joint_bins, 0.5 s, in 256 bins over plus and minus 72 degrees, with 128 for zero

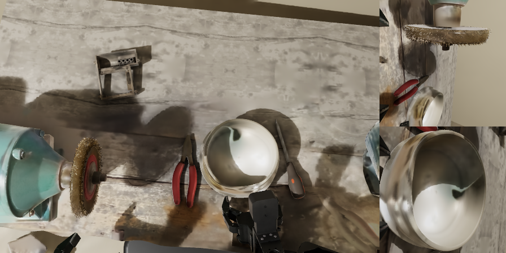R joints 25 -22 19 -147 -48 63 -50, 318 -111 16, 71 11 -70, 15 -99 0, 84. L joints 82 24 15 -153 27 2 -10, 225 197 113, 85 -43 -32, -39 -90 19, 95. Camera 232 20 883, 29 -1 -96, -2 -100 0

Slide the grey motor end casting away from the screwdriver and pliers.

116 131 125 136 120 135 127 198 131 137 139 123 147 138 117 189
